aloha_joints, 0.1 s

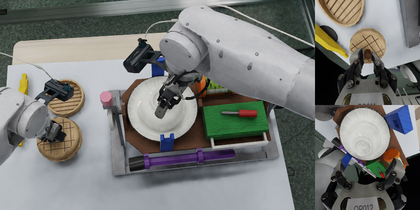R joints 25 -87 -37 -66 42 -2 73, 466 -1 219, -2 10 -100, 77 -63 -8, 125. L joints 16 -32 3 -93 5 3 -65, 438 310 83, 12 -7 -99, -49 -87 0, 22. Camera 129 62 1014, 37 -3 -93, -7 -100 0
[0.285, -0.550, 0.061, -1.624, 0.091, 0.058, -1.131, 0.18, 0.436, -1.524, -0.651, -1.152, 0.735, -0.034, 1.272, 0.99]

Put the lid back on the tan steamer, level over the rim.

[0.256, -0.659, 0.042, -1.445, 0.072, -0.021, -1.157, 0.00, 0.535, -1.219, -0.646, -1.428, 0.715, -0.113, 1.151, 0.99]
